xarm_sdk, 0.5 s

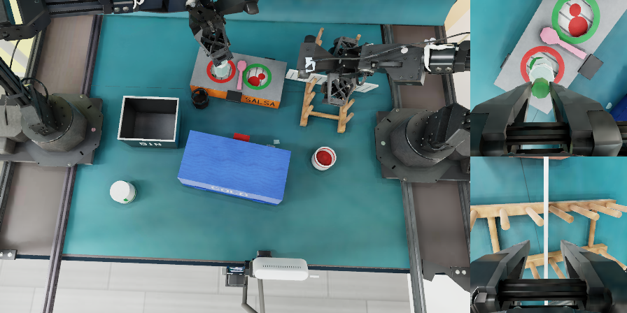R 144 -219 99, 32 12 -94, 94 -14 31, 36. L 186 56 145, 10 -25 -96, -91 -42 1, 19. Camera -277 6 836, 27 0 -96, 4 -100 1
right.set_servo_cartesian([143.5, -219.4, 98.8, 162.0, -9.2, 84.4])
right.set_gripper_position(479)
left.set_servo_cartesian([185.7, 55.9, 145.3, 179.5, -15.5, -65.3])
left.set_gripper_position(251)

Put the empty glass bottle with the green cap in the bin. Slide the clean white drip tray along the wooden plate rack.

right.set_servo_cartesian([144.8, -219.7, 98.3, 161.9, -9.5, 84.2])
right.set_gripper_position(0)
left.set_servo_cartesian([184.9, 54.4, 186.7, 179.5, -15.9, -65.4])
left.set_gripper_position(68)
